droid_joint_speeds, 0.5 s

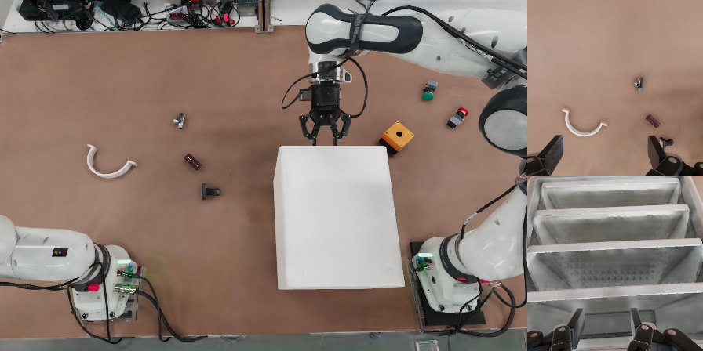R joints 18 25 20 -98 26 75 35, 276 -150 261, -85 0 -53, 0 -100 0, 49. L joints -4 1 -1 -88 -3 88 -3, 547 472 471, -3 -6 -100, -3 -100 6, 85. Camera -95 12 1038, 36 1 -93, -2 -100 -2

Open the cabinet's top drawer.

[0.00, -0.07, 0.03, -0.16, 0.03, 0.10, -0.02, 0.41, 0.00, 0.00, 0.00, 0.00, 0.00, 0.00, 0.00, 0.00]
